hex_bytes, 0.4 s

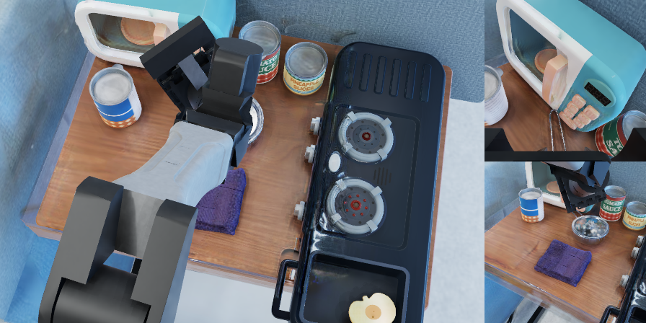R -50 784 451, -30 56 77, 82 -26 50, 44. Camera 859, 0 92 39, 100 0 0

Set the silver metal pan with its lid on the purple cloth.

8018077FF80080080063A
